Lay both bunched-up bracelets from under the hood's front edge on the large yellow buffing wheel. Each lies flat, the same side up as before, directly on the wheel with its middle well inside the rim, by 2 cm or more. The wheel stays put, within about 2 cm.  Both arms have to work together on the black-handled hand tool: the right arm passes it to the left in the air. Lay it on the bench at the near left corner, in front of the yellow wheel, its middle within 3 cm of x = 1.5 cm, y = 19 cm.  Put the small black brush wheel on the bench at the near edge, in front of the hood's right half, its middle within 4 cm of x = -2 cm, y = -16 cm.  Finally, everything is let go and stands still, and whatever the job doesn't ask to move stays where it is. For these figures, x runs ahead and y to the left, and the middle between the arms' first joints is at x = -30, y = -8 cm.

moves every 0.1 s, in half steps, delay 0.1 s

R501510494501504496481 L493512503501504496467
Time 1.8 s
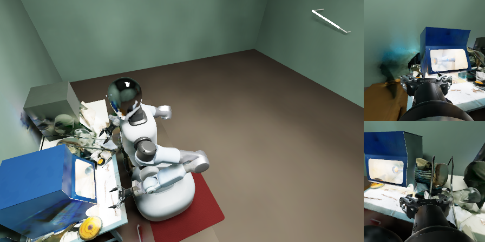C543 R329788494435556448439502579104e468751541 L379790373406527480479499598104e530737412

R502520488503508494481 L487524504499506494467
R503532474504512491486e496492513 L475540506498510489476e491532425
R504544464504516487495e489496516 L466558510499516484494e484544408
R511544463504512487500 L465552512501516486500
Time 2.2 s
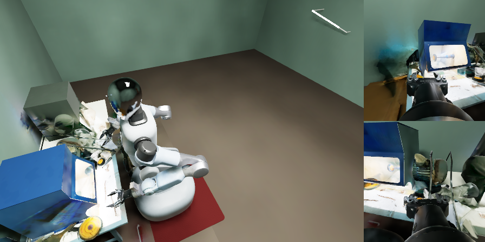C543 R329794492434561456446503584085e467751542 L376796373407533485484501599072e529741405

R507540463502514488500 L466552508500514488500
R502544464504518487500e434466598 L463558512499516486500
R511552459507514485500e407468611 L460562509499516484500
R513536472504506489500 L473534505499510492500
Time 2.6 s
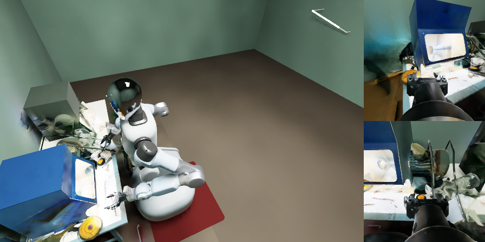C543 R329803486435569467458505591085e459749551 L369808376410544495495502600071e523750394

R509534473502508490500 L475534506499510492500
R503544474506516487500e422526527 L470554511501514486500
R507552463507516485500e405538521 L460562509499516484500
R503528474503508492500 L475536504500510490500
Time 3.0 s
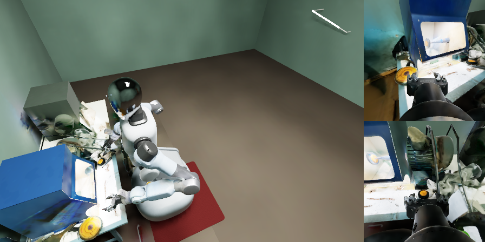C543 R331812481439576476468505595085e445751559 L364818378415552503505502600071e516758386

R497530481502510490500 L473534505500510490500
R490542486506518487500e436546484 L468550510499514486500
R489544480506516489500e433550478 L460550509499516486500
R493528484503508492500 L475532506500510490500
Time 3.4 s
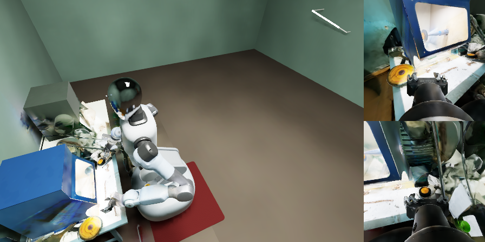C543 R330819477444581485479503598085e433759558 L358827379421560510514501599071e507765379

R489524494501508492500 L475520504499508492500
R484524501503510492500e457522488 L474522508499510492500
R484524501503510492500e448516495 L471516505497510493500
R484518501503508494500 L477516504497508493500e464510465
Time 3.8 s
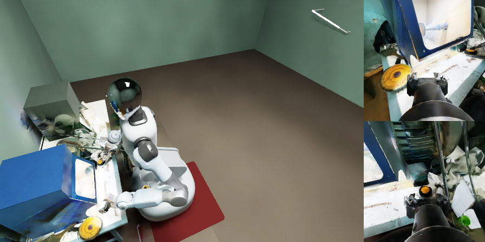C543 R328825476448585490486503599085e425764554 L353832381425565516521500598071e499769373

R488514500503506494500 L481512505499506494500e469506468
R492512499501506496500e458498509 L486510501499504494500
R494508499e449484525 L489506502
R493508505504502499500 L489504502500504498500
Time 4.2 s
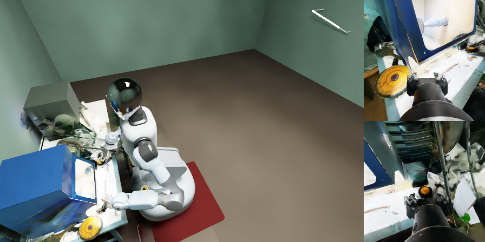C543 R326827476450586493491502600085e418766553 L349834381429568518524500597071e493771368

R494512501503504494500 L489506504
R492512499501504494500e456494508 L487506502501504496500
R492510501e446482519 L491506504501504496500e480498474
R491504504 L492502501e488496477
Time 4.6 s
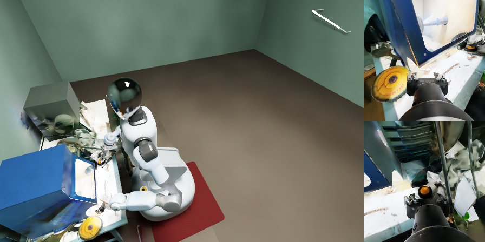C543 R324829477452588495493501600085e412765555 L348835382431569520527499596071e490772367

hold
hold
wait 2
R498504500501502496500 L496504501
R496508499501500492500 L491506503
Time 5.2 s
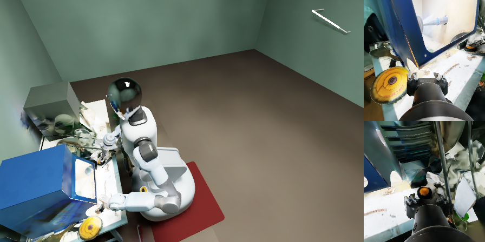C543 R324830477453588496493501600085e408763556 L347836382431570520527499596072e489772364

R490508498501498492500e450486509 L489508504
R488508500501498492500e438476517 L489506506
R487506502503498492500 L489508506
R492508499501498492500 L489508504e486500487
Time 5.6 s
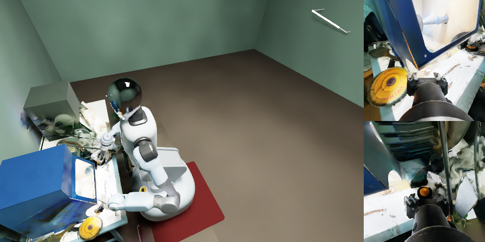C543 R323832476459591496492500600085e400761558 L345837383431570520528499596072e487772364

R492510499501498492500e454480508 L489508504e487498483
R490510500501498492500e443472512 L491508504
R487504504501498494500 L493506505
R492508499 L495504503
